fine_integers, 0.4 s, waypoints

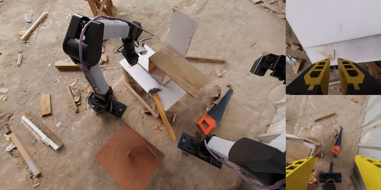R 278 -311 298, 47 1 -88, 0 -100 -1, 94. L 282 259 37, 1 1 -100, -51 -86 -1, 17. Camera -120 -33 692, 34 19 -92, 44 -90 -3
27821,-31050,29817,-30424,-31,-7590,9435,28210,25894,3745,-30171,8346,-161,1721

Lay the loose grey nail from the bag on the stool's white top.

27825,-31048,29822,-30422,-33,-7595,9440,27978,25763,1641,-30253,8223,91,1766
